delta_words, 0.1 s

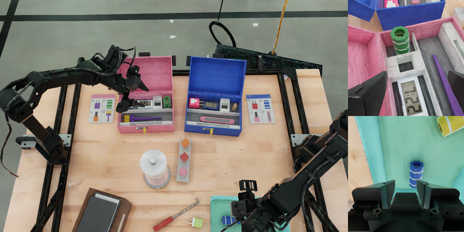R 201 970 97, -33 94 0, 2 1 -100, 35. L -126 927 503, 72 69 -11, -19 4 -98, 60. Camera 1033, -1 91 42, 100 1 0

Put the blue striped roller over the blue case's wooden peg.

R right 0 tipaway 0 close 1 L right 0 tipaway 0
